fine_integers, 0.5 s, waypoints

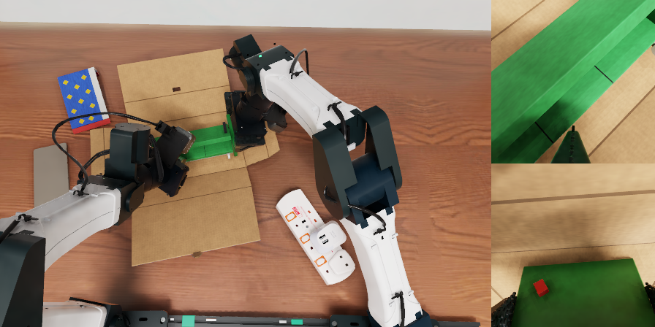R 420 36 45, -7 36 -93, -97 -23 -2, 87. L 336 151 58, 55 -36 -75, -56 -83 -1, 0. Camera 43 1 750, 39 1 -92, 2 -100 -1
42044,3603,4506,-22516,17725,4083,8721,33622,15065,5794,26461,-8132,10033,0

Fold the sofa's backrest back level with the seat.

42102,3520,4398,-22441,18043,4018,4609,34743,15649,5896,26726,-7923,10294,0
